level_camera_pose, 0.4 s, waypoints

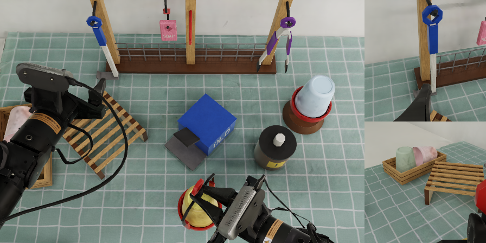R 20 673 165, -80 26 55, 57 0 82, 13. L -199 610 363, 23 43 87, 97 0 -26, 74. Camera 862, -2 91 41, 100 2 0
R505668291420526555557500582013 L450652341523543587597500474074

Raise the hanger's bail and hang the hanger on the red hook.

R501653301431521569571501571000 L450653341524543587596499473074
